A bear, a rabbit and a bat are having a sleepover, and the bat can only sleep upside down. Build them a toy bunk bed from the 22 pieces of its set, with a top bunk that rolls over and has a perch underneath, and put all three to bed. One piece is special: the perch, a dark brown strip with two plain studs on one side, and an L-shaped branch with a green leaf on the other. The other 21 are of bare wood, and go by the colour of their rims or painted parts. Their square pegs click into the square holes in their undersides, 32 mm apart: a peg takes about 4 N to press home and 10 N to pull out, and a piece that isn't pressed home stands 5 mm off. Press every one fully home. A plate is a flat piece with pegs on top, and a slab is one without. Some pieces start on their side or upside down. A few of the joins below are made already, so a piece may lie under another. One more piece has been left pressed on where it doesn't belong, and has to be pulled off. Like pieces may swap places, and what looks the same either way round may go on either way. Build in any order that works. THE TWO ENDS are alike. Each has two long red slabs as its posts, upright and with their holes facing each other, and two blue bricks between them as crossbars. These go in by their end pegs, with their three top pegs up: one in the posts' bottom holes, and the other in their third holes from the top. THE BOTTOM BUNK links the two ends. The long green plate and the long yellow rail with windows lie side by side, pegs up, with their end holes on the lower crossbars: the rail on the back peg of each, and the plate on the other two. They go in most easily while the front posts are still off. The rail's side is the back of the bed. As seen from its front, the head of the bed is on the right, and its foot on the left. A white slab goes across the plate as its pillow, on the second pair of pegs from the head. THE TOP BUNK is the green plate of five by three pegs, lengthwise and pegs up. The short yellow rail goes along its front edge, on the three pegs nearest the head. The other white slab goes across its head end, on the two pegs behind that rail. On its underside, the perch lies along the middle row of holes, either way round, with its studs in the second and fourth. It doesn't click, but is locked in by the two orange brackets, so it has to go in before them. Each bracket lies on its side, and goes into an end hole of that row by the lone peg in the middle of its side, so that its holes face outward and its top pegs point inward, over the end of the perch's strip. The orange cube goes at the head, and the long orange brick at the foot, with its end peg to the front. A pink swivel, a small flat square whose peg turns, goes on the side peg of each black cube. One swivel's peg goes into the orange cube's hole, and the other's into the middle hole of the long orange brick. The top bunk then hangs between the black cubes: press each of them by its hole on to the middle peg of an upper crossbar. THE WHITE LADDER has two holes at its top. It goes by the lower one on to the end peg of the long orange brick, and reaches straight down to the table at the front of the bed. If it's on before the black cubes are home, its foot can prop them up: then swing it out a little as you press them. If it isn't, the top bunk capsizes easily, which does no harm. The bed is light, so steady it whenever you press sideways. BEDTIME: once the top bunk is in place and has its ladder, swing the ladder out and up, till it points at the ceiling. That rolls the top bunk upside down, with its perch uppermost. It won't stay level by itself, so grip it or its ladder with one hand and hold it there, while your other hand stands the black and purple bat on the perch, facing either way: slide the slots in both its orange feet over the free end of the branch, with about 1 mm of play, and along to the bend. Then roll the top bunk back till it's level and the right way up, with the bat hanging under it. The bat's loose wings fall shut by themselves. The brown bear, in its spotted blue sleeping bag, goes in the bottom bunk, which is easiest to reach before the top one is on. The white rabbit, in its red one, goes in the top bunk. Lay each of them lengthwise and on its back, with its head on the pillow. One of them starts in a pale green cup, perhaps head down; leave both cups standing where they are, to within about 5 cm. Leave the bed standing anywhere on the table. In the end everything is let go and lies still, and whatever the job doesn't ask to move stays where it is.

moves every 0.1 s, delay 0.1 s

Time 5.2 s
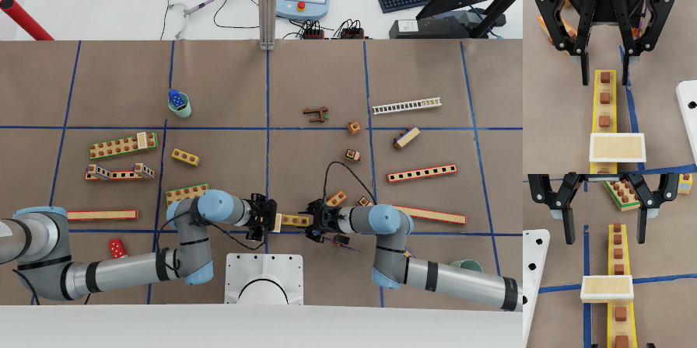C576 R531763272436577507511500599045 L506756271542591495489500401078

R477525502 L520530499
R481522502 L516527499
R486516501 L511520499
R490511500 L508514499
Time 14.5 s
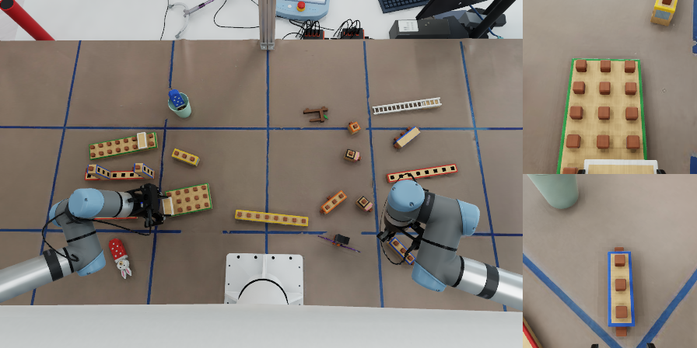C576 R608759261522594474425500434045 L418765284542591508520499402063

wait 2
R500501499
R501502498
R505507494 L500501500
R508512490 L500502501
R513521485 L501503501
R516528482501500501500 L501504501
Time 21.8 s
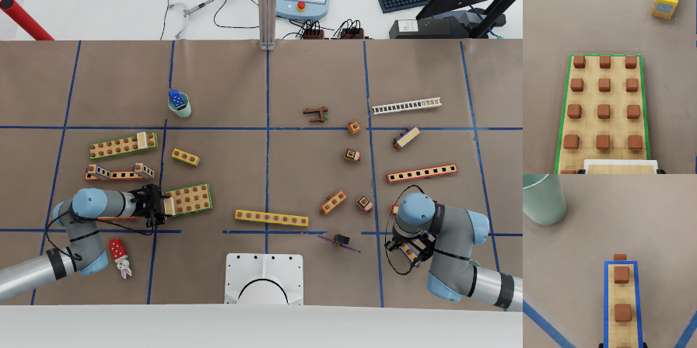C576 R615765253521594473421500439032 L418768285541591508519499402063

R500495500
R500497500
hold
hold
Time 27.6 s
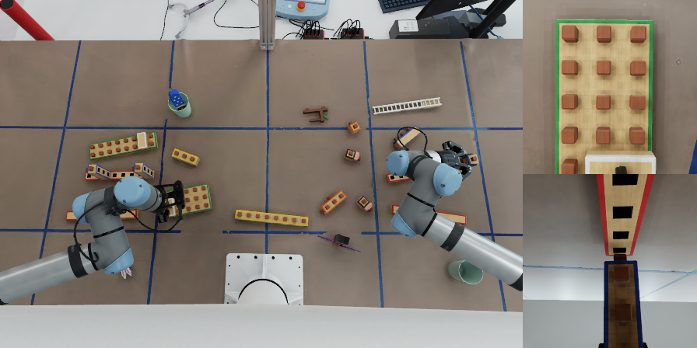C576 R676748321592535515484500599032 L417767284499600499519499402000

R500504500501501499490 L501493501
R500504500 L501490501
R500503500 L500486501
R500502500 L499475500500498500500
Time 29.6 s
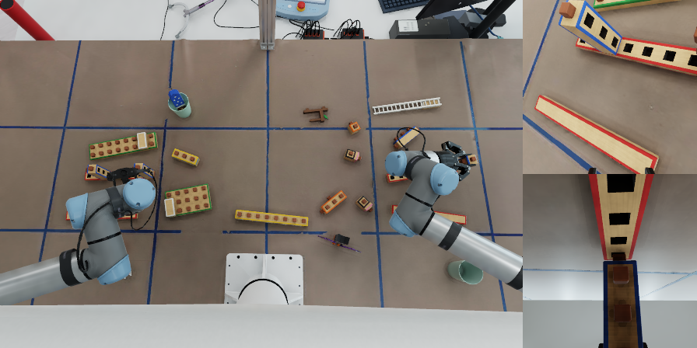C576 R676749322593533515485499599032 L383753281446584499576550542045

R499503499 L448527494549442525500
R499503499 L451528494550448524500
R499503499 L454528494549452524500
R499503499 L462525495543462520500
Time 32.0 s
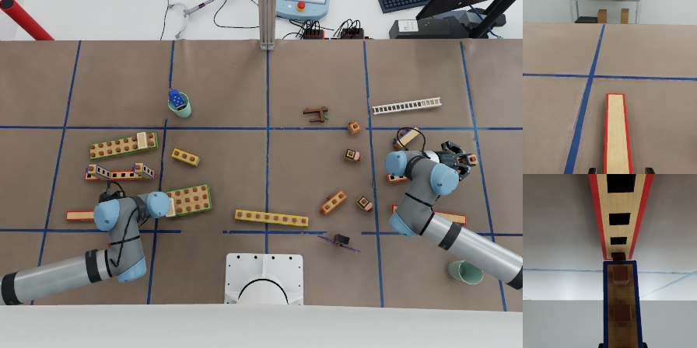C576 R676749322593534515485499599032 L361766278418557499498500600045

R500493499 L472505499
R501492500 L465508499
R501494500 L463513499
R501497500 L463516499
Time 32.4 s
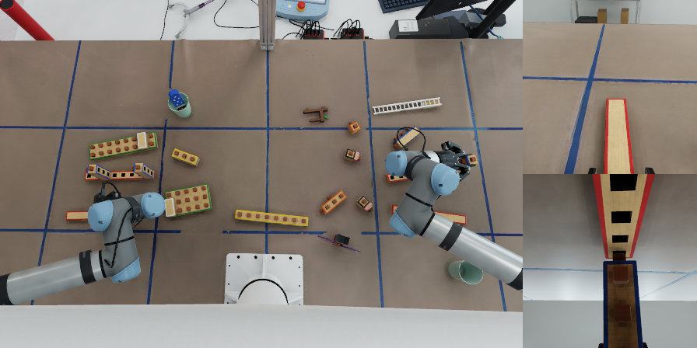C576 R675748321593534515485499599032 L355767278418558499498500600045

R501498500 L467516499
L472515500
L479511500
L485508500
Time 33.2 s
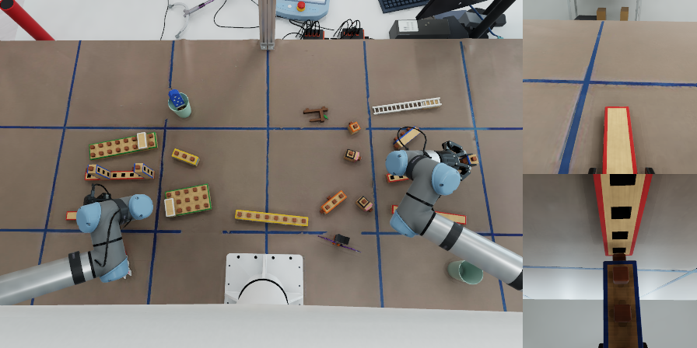C576 R676748321593534515485499599032 L345772278418558499499500600042

L498500500499500501460
L498500500499500501463
L499498500500500500468
L499496500500500500468
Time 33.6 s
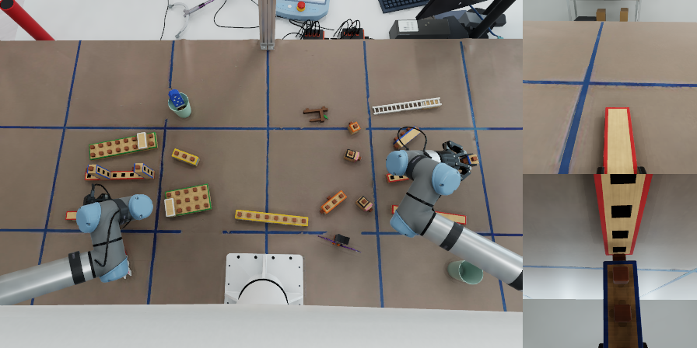C576 R676747321593534515485499599032 L345773278418557499499500600032

L499486500500500500468
L499477500
L499470500
L499465500
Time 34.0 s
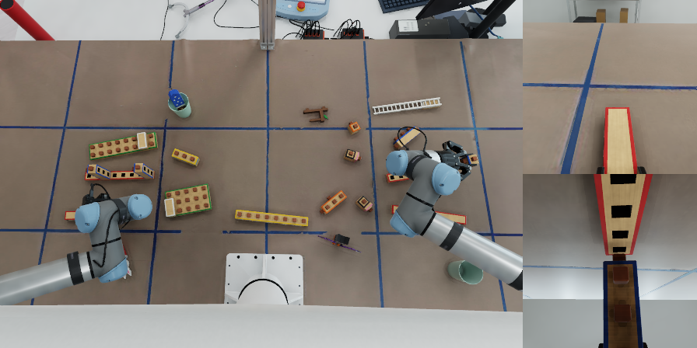C576 R676747321593534515485499599032 L345770278418557499499500600032

L499470500
L499476500
L498484500
L498490500
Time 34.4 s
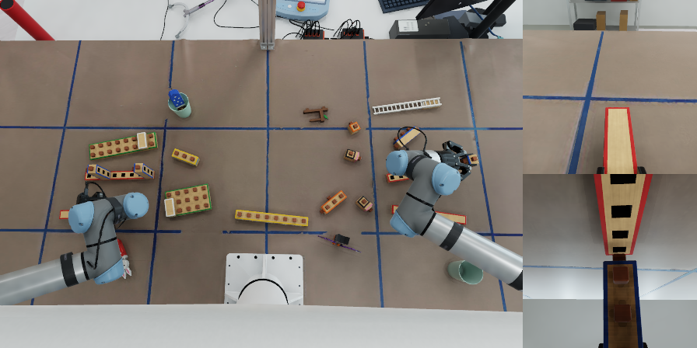C576 R676747321593534515485499599032 L345763278418557499499500600032

L498494501
L499496501
L499498501
L499498500
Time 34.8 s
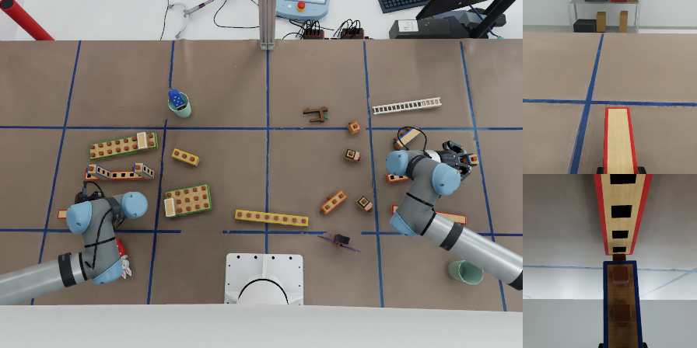C576 R676748321593534515485499599032 L345762278418557499499500600032

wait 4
L499498500499500499490
R500501500 L500497500499501498490
R499501499501499500490 L501493499495504493490
R499502499 L503489498491507489490
R499503499 L506482497483515480490
R500503499 L509476495477523473490
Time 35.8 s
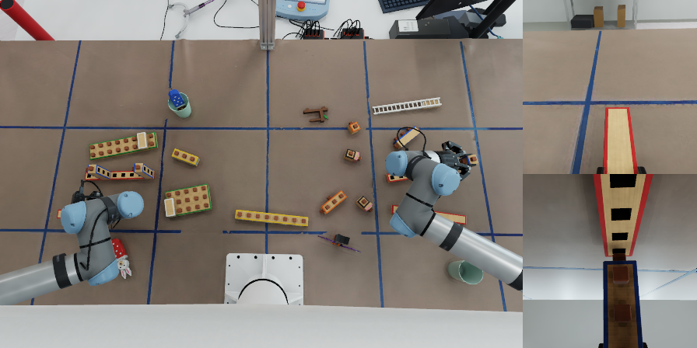C576 R675748321593534515484499599032 L345760278421561499502504600032

R500503499 L513470493471534465490
R501502499 L516466491467542460490
R501502500 L519464490467552458490
L521464488468559457490
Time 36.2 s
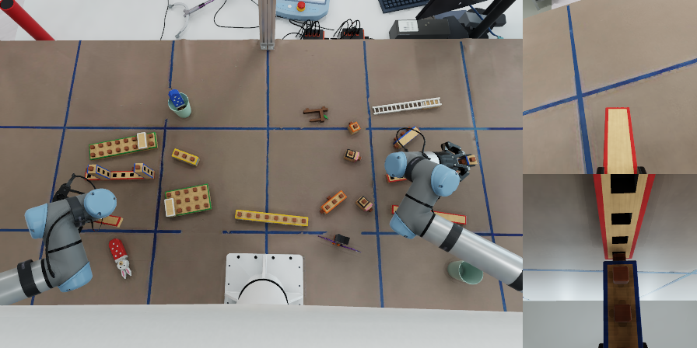C576 R675749321593534516484498599032 L347754276439580500529523593032

R501502500 L522465488472566458490
R501502500 L523467487476572459490
R501503500 L524469486483576461490
R501503500 L524471486488580462490
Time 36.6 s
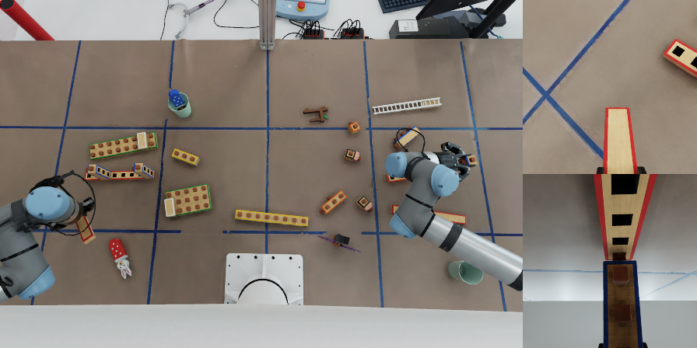C576 R675749321593534516484498599032 L352746273472596500579523557032

R501503500 L523475486495582464490
R500503501 L523477486501583464490
R500502500 L523480487509582464490
L522482487515581463490
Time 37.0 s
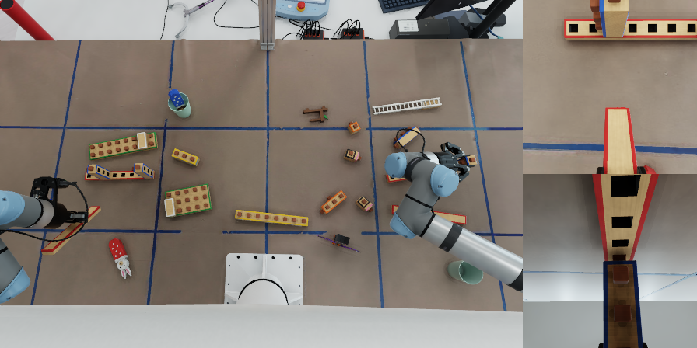C576 R675750321593534516484498599032 L358740270504600501600496493032

L521484489522578461490
L521485491528575460490
L521486495534569458490
L520487498538563457490
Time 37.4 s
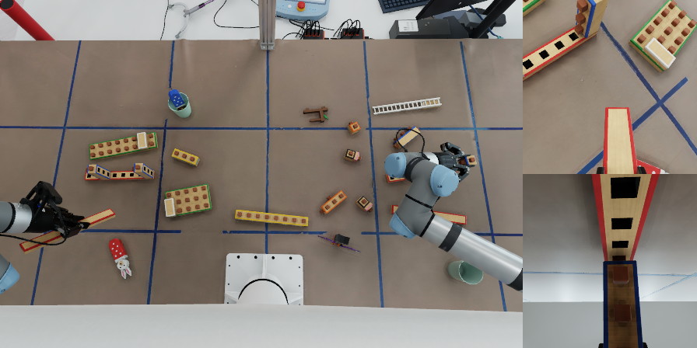C576 R675750321593534516484498599032 L364736268538592502568473432032

L518488504539554458490
L516489509539546459490
L514494528532534467490
L513498545525524475490
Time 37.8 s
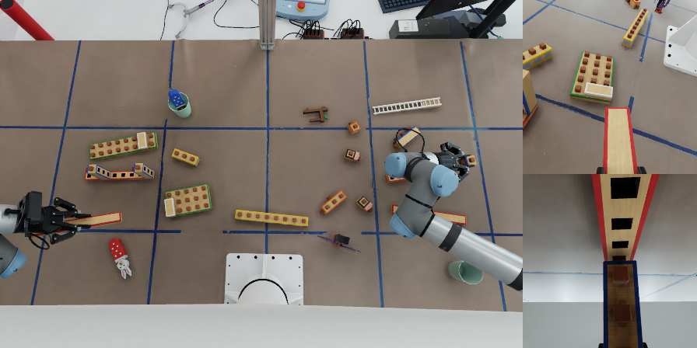C576 R675750321593534516484498599032 L369733269569572502520484403032

L513503567516514484490
L514507584509508491490
L514509596505504495490
L514510602502502498490
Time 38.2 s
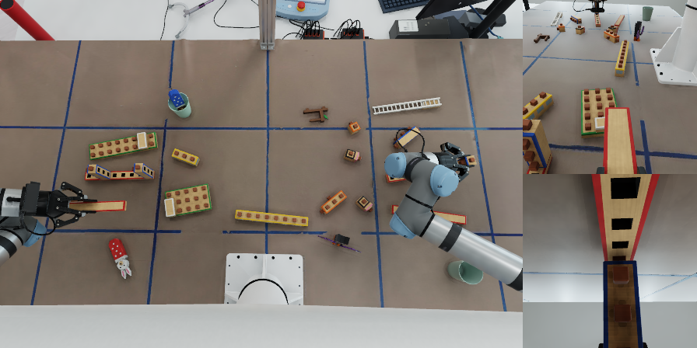C576 R675750321593534516484498599032 L372734283581559501503498400032

L513509596
L512508589
L509510567
L507512547
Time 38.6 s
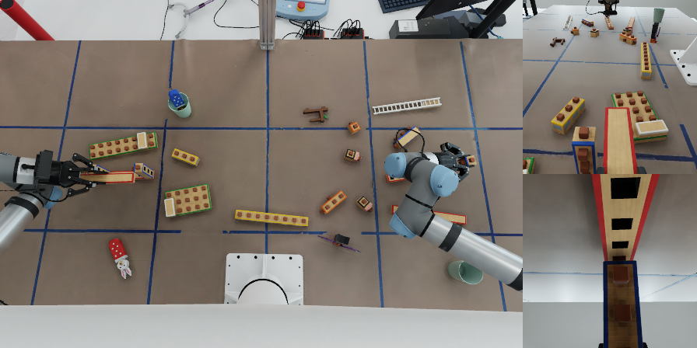C576 R675750321593534516484498599032 L375736306582558501502499400032

L504512528
L502511515
L501508508
L501505504
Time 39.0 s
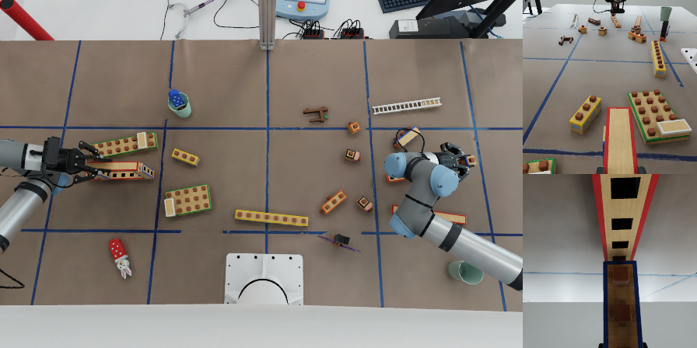C576 R675750321593534516484498599032 L377739315581558501502499400032

L501503502
L501502501
hold
hold
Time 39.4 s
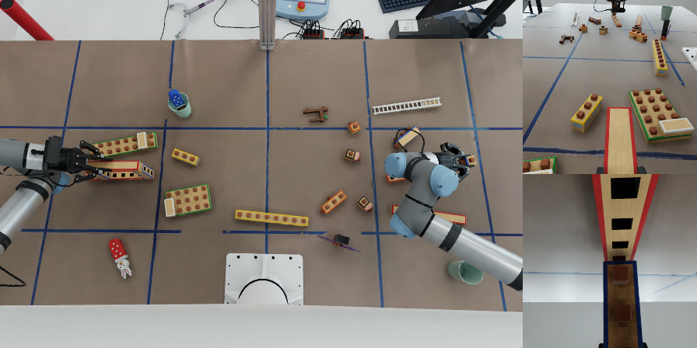C576 R675750321593534516484498599032 L377740315581558501502499400032

R500501501
hold
R500503501 L500502500
R500505501 L500502500501500501490
R499507501 L500503500
R498508500 L499504500
R498507500 L499503499
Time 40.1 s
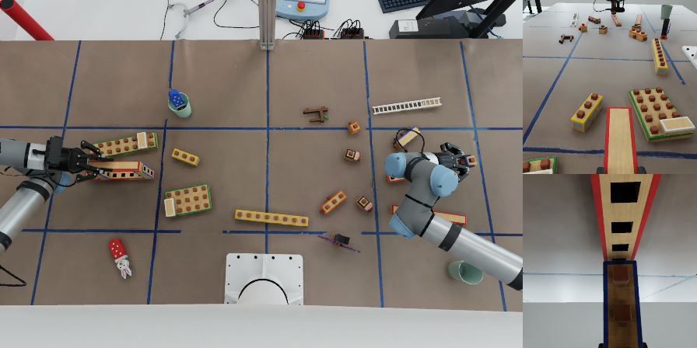C576 R676751321593534516484498599032 L377741316581558501502499400032

R498506500 L499503499
R498504500 L499502499
R498503500 L499502499
R498503500 L499503500
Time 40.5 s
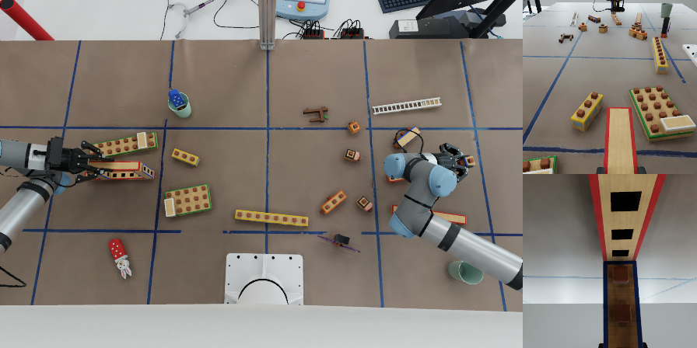C576 R676752321593534516484498599032 L377741315581559501502500400032

R498503500 L499503500
R498503500 L499503500
R498503500 L500503500
R498503500 L500503500
R498503500 L500503499
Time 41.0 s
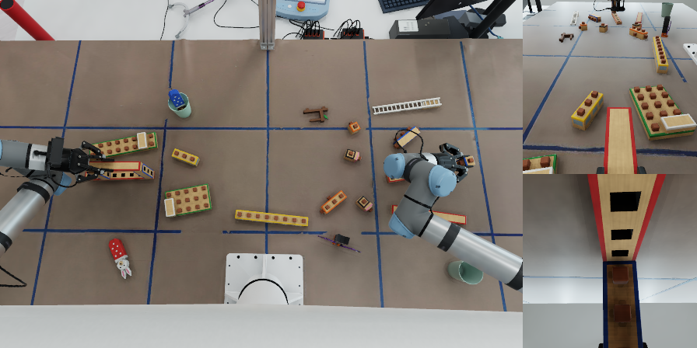C576 R676752321593533516484498599032 L377742316581559502502500400032

R498503500 L499502499
R498503500
R498503500
R498503500
R498503500
R498503500
R499503500
R499503500
R499503500
R499503500
R498503500
R498503500
R498503500
R498503500 L500501499
R498503500 L500501500501500500490
R499503500 L500502500
R499503500 L499503499
R498503500 L499504499
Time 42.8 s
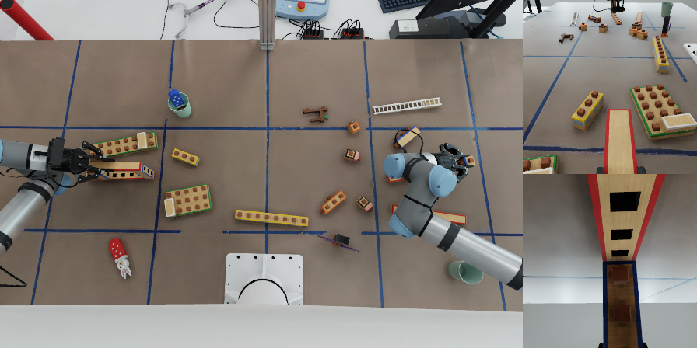C576 R676752321593533516484498599032 L377743316581558502502501400032

R498503500 L498504499
R498503500 L498505498499499501490
R498503500 L498506498
R498503500 L498507498
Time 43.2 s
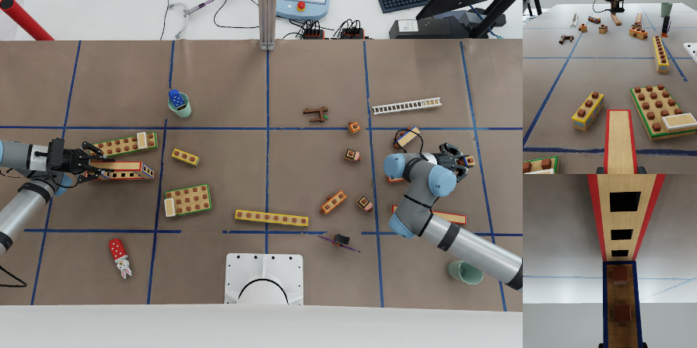C576 R676752321593533516484498599032 L377743316581558502502502400032

R498503500 L498508498
R498503500 L498508498
R498503500 L498508498
R499503500 L498508498
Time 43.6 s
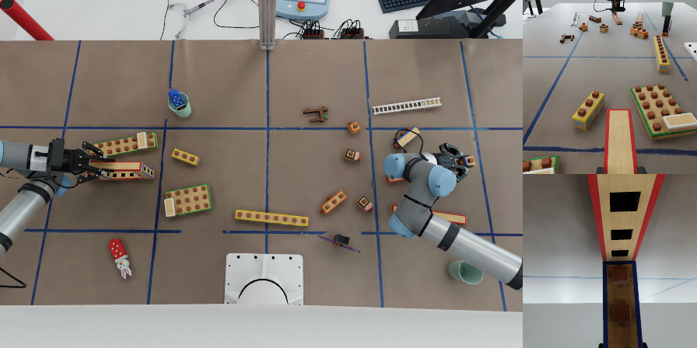C576 R676752321593533516484498599032 L377743316581558503502502400032

R499503500 L498508498
R499503500 L498508498
R498503500 L500500500500500500490
R498503500
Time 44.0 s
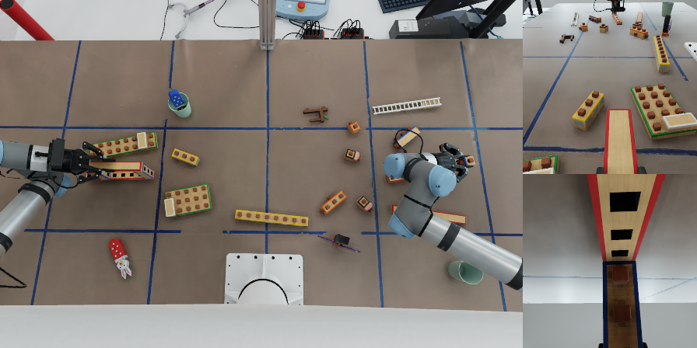C576 R676752321593533516484498599032 L377743316581558503502502400032

R498503500
R498503500
R499503500
R499503500
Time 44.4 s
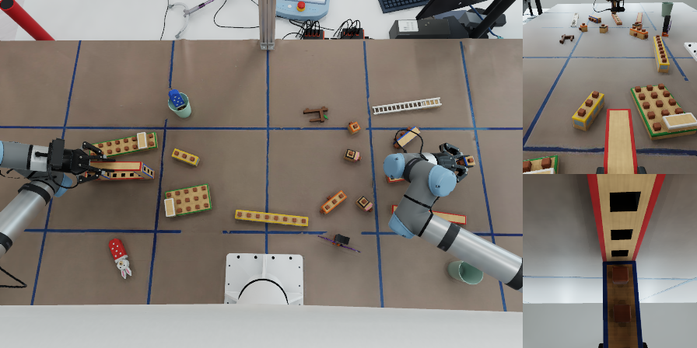C576 R676752321593533516484498599032 L377743316581558503502502400032

R498503500
R498503500
R498503500
R499502500
R499501500
R500500500
hold
R500500500501500500514
R500500500501500500507
R500500500501500500507
R500500500500500500507
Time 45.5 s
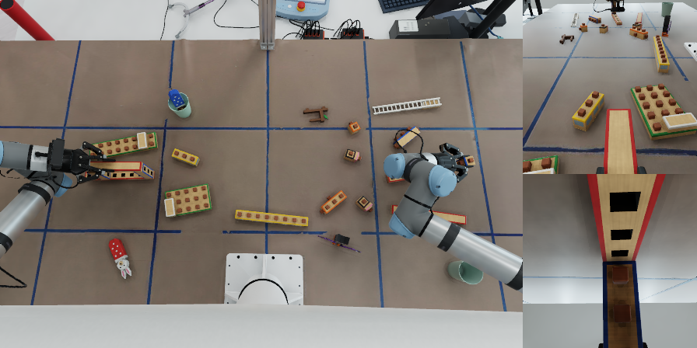C576 R676752321593533516484498599032 L377743316581558503502502400032

R498499500500500500507
R497499500
R492497499
R487496498
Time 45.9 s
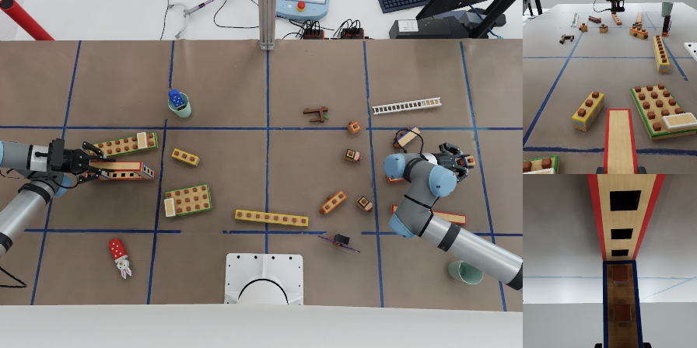C576 R676752321593533516484498599039 L377743316581558503502502400032

R476492496
R467489495
R453486494506501503517
R442483495512503505517
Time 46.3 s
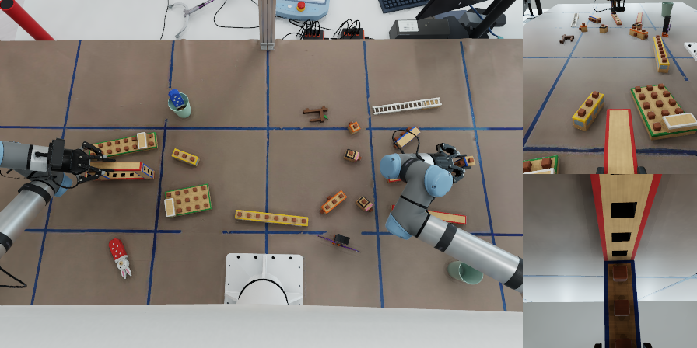C576 R671750320593533516484498599039 L377743316581558503502502400032

R438487501529508512517
R437490506544512518517
R441496513559518525505
R445501519568522530500
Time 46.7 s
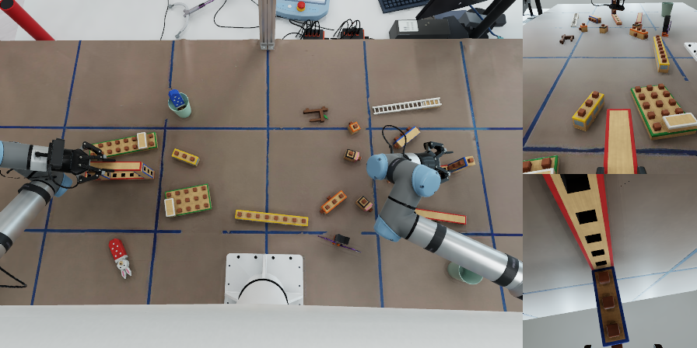C576 R657747320591537518490476597057 L377743316581558503502502400032

R450505523573527534500
R454508526575531537500
R457511528575534540500
R460513529574537542500
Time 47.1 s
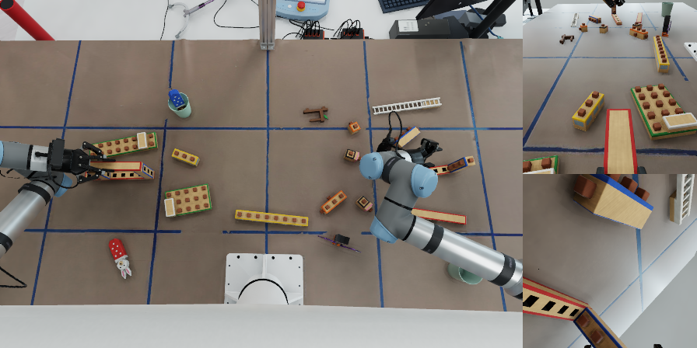C576 R645748325585547526521427565057 L377743316581558503502502400032

R462515530572540544500
R463517530570542545500
R466520530567545547500
R467523530565546548500
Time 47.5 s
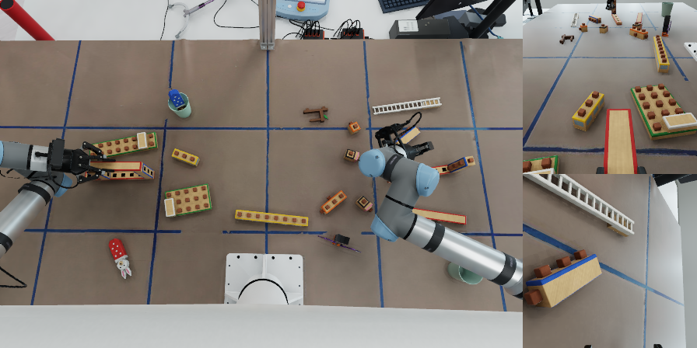C576 R636752333575558533561420502057 L377743316581558503502502400032

R470526528559546547500
R472528526555545546500
R477526522544538540500
R481524518536532534500
